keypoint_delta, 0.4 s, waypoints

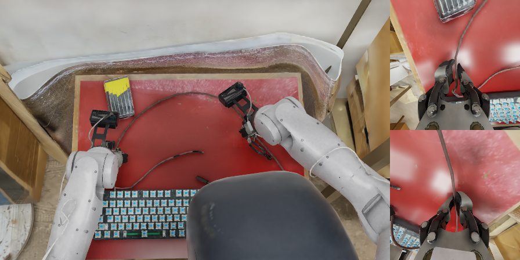R 145 1260 436, -21 94 28, 80 0 61, 5. L -215 1259 359, 3 91 42, 100 0 -8, 4. Camera 1284, 0 95 32, 100 0 0

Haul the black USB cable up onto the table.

R502502499503499506496499501 L499500500495501501504501500
